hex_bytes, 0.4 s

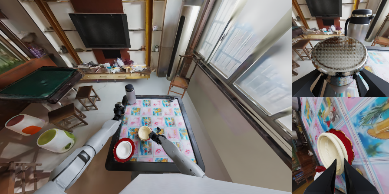R 45 941 270, -45 79 42, 69 60 -40, 19. L -303 805 547, -8 27 96, 100 0 8, 66. Base. Camera 1010, 0 75 66, 100 0 0

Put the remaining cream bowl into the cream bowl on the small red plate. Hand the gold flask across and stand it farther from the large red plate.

81A80A7CB7F0802805C7A7FA8427EE7D580380CB93800800800
